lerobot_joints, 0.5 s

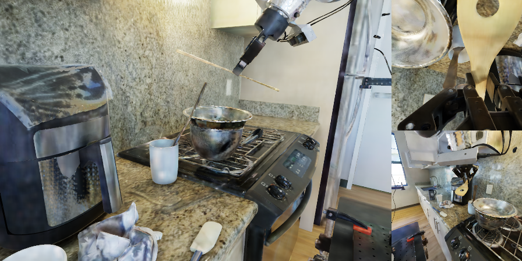R joints -25 -30 6 -145 38 135 -68, 481 -78 349, 50 24 -83, -44 90 0, 21. Camera 209 551 355, 52 -81 -25, -84 -55 2
{"j1.pos": -24.5, "j2.pos": -30.4, "j3.pos": 6.3, "j4.pos": -145.4, "j5.pos": 38.3, "j6.pos": 134.7, "j7.pos": -68.4, "grip.pos": 24}

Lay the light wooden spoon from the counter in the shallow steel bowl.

{"j1.pos": -25.7, "j2.pos": -24.6, "j3.pos": -3.3, "j4.pos": -135.2, "j5.pos": 36.5, "j6.pos": 125.5, "j7.pos": -80.6, "grip.pos": 0}
